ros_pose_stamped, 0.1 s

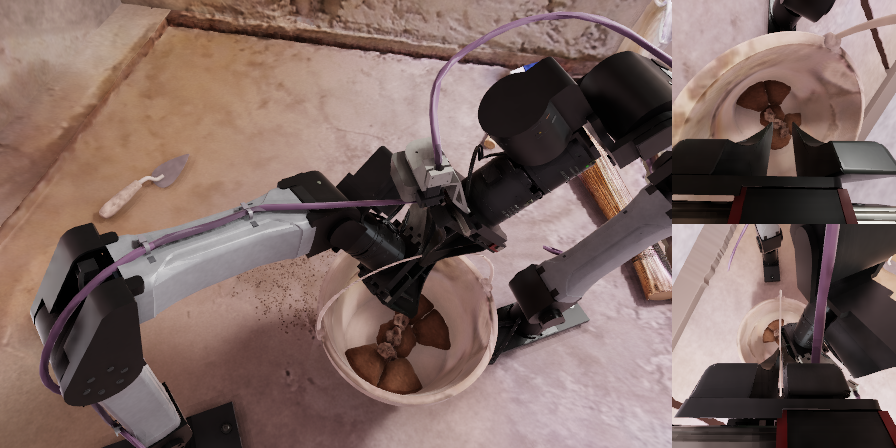R 23 -72 321, 7 74 -67, 100 -8 2, 2. L 42 -79 167, -27 -60 -76, -92 -7 39, 30. Camera -210 120 771, 56 -20 -81, -34 -94 0
right_pose: {position: {x: 0.0226, y: -0.0717, z: 0.3214}, orientation: {x: -0.668, y: -0.625, z: -0.304, w: 0.266}}
right_gripper: {position: 0.0023}
left_pose: {position: {x: 0.0422, y: -0.0793, z: 0.1667}, orientation: {x: 0.727, y: -0.591, z: 0.088, w: 0.338}}
left_gripper: {position: 0.0297}

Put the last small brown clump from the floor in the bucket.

right_pose: {position: {x: 0.0227, y: -0.0716, z: 0.3213}, orientation: {x: -0.668, y: -0.625, z: -0.304, w: 0.266}}
right_gripper: {position: 0.0000}
left_pose: {position: {x: 0.0600, y: -0.0808, z: 0.1974}, orientation: {x: 0.776, y: -0.526, z: 0.062, w: 0.343}}
left_gripper: {position: 0.0298}
